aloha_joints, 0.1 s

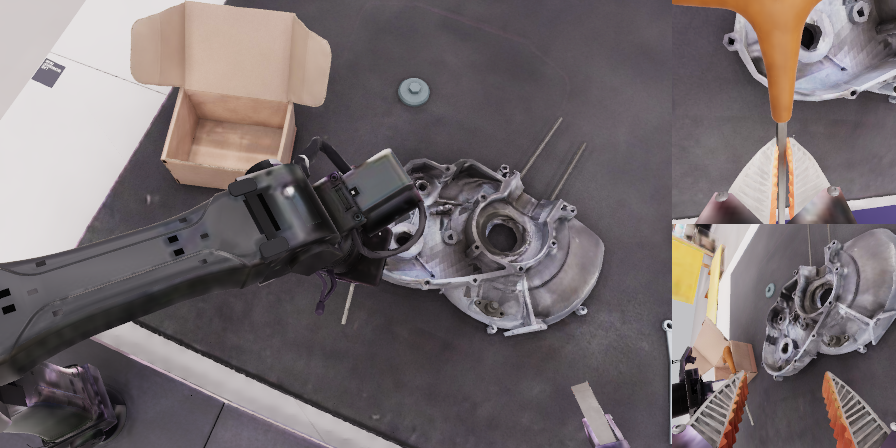R joints -3 28 32 -38 -31 43, 219 -224 237, 78 41 -46, -14 -61 -78, 46. L joints -38 98 77 -51 1 -44, 298 40 149, 22 -21 -95, 6 -97 23, 5. Camera 134 3 750, 31 12 -94, 37 -93 0
[-0.663, 1.711, 1.347, -0.888, 0.020, -0.776, 0.06, -0.055, 0.481, 0.558, -0.656, -0.546, 0.754, 0.51]

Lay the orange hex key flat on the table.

[-0.642, 1.697, 1.303, -0.877, -0.043, -0.873, 0.00, -0.061, 0.479, 0.568, -0.657, -0.551, 0.751, 0.51]
